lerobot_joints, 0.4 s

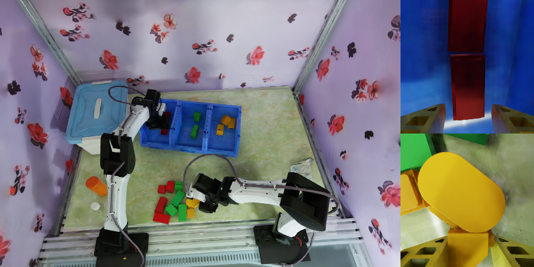R joints 62 91 45 -24 -3 -9, 139 -19 24, 10 32 -94, 95 -31 0, 32. L joints -13 137 118 -56 7 -8, 509 162 45, 23 -18 -96, -13 -98 15, 38. Camera -105 -3 953, 53 -2 -85, -6 -100 -2
{"right_j1.pos": 61.9, "right_j2.pos": 91.0, "right_j3.pos": 44.6, "right_j4.pos": -23.9, "right_j5.pos": -3.1, "right_j6.pos": -9.2, "right_grip.pos": 34, "left_j1.pos": -13.0, "left_j2.pos": 137.1, "left_j3.pos": 118.5, "left_j4.pos": -55.6, "left_j5.pos": 7.3, "left_j6.pos": -7.9, "left_grip.pos": 41}

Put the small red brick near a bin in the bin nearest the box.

{"right_j1.pos": 61.2, "right_j2.pos": 84.7, "right_j3.pos": 53.9, "right_j4.pos": -43.9, "right_j5.pos": -2.4, "right_j6.pos": -8.1, "right_grip.pos": 0, "left_j1.pos": -14.0, "left_j2.pos": 120.6, "left_j3.pos": 115.7, "left_j4.pos": -71.5, "left_j5.pos": 11.3, "left_j6.pos": 13.5, "left_grip.pos": 40}
